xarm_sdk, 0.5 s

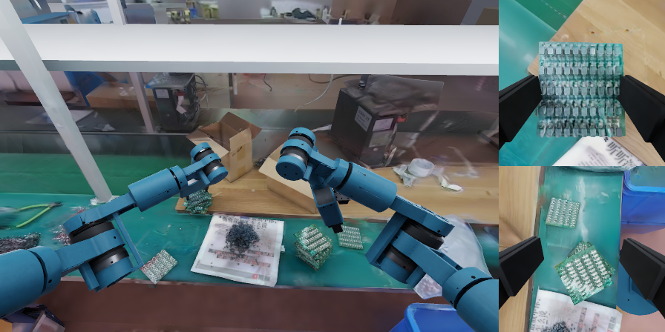R 485 -243 196, 1 -44 -90, -100 -1 0, 72. L 682 197 98, 36 24 -90, 56 -83 1, 69. Base. Camera 61 0 746, 77 0 -64, -1 -100 0
right.set_servo_cartesian([484.7, -242.9, 195.5, -179.8, -25.8, -89.8])
right.set_gripper_position(850)
left.set_servo_cartesian([681.7, 196.7, 97.7, 179.5, -25.5, 34.5])
left.set_gripper_position(817)
base.move(0.0, 0.0, 0.0)

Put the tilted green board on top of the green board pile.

right.set_servo_cartesian([484.7, -243.0, 195.5, -179.9, -25.8, -89.7])
left.set_servo_cartesian([681.9, 196.5, 93.6, 179.5, -25.5, 34.5])
left.set_gripper_position(563)
